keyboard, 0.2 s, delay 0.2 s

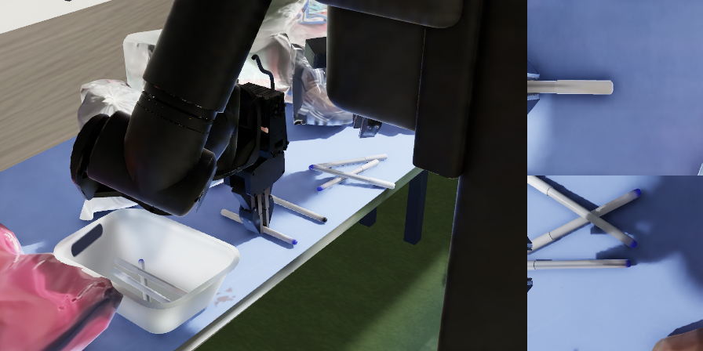R 173 645 1290, -12 98 13, -27 -16 95, 21. L -9 708 1089, 5 100 6, 61 -8 79, 9. Camera 724, 0 50 87, 100 0 0

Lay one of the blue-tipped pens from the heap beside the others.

R> a1 L> r7 s1 z13
